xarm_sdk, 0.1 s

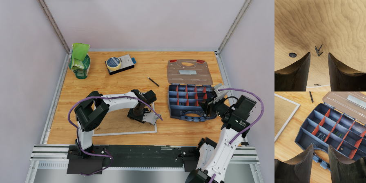R 208 -291 225, 79 47 -40, 51 -86 1, 30. L 208 62 31, -2 0 -100, -93 37 2, 30. Camera -155 14 969, 49 2 -87, 1 -100 -2
right.set_servo_cartesian([208.2, -290.9, 225.2, 178.8, -66.5, 31.9])
right.set_gripper_position(285)
left.set_servo_cartesian([208.0, 61.9, 31.0, 178.6, -0.3, -111.8])
left.set_gripper_position(292)

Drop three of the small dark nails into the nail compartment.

right.set_servo_cartesian([208.2, -291.0, 225.1, 179.1, -66.4, 31.6])
right.set_gripper_position(288)
left.set_servo_cartesian([212.1, 56.7, 21.9, 180.0, -1.3, -111.9])
left.set_gripper_position(298)
